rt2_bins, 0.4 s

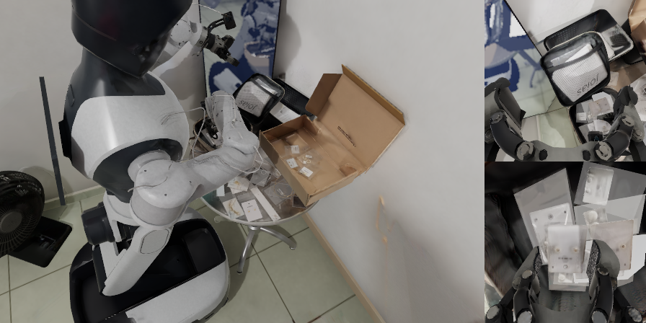R 313 236 33, 3 31 -95, 100 -10 0, 63. L 456 348 320, 79 -21 -58, -26 -97 1, 120. Camera 13 -621 1032, 26 54 -80, 90 -44 0

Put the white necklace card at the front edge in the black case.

0 127 127 184 127 129 128 119 128 128 128 128 128 128 0
